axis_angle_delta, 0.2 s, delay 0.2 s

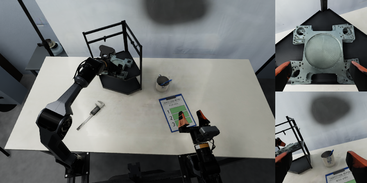R 186 -260 252, 98 19 6, 20 -91 -37, 100. L 477 130 240, 64 -15 -76, -31 -95 -7, 100. Camera -102 -38 920, 52 2 -86, 2 -100 -2

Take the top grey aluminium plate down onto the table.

left position: 5.0 -2.1 -0.8; rotation: 0.86 0.42 -0.28 4.7
